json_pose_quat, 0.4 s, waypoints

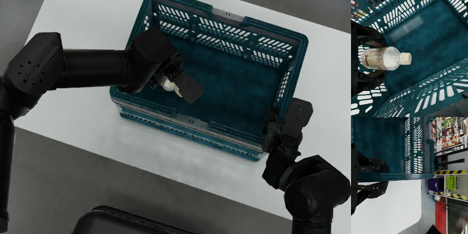R 503 -216 221, 68 -1 -73, -1 -100 0, 19. L 536 108 122, 14 2 -99, -86 50 -11, 53. Camera 150 -47 1333, 22 7 -97, 32 -95 0
{"right": {"position": [0.503, -0.216, 0.221], "rotation": [0.001, 0.930, -0.006, 0.367], "gripper": 0.019}, "left": {"position": [0.536, 0.108, 0.122], "rotation": [0.065, -0.500, 0.863, -0.028], "gripper": 0.053}}

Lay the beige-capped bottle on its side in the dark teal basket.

{"right": {"gripper": 0.008}, "left": {"position": [0.543, 0.122, 0.069], "rotation": [0.058, -0.494, 0.868, -0.016], "gripper": 0.047}}
